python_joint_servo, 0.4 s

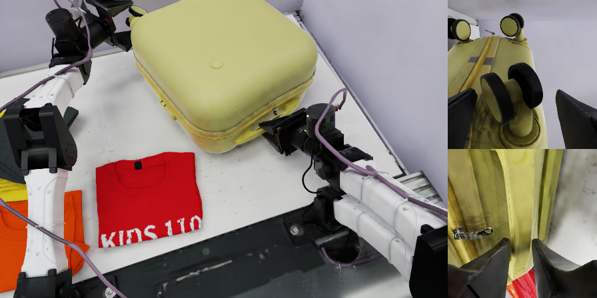R joints 1 40 7 1 -7 81, 255 -242 75, 84 15 -52, -49 -17 -85, 22. L joints -13 161 143 19 42 -91, 650 16 192, 58 -82 2, -1 1 100, 91. Camera -117 -8 719, 47 -15 -87, -31 -95 -1
right.servo_j([0.018, 0.705, 0.127, 0.024, -0.130, 1.417])
right.gripper.move(0.022)
left.servo_j([-0.226, 2.810, 2.494, 0.338, 0.737, -1.586])
left.gripper.move(0.091)

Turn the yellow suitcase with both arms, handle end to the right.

right.servo_j([0.032, 0.698, 0.124, 0.035, -0.098, 1.422])
right.gripper.move(0.000)
left.servo_j([-0.226, 2.820, 2.494, 0.317, 0.729, -1.583])
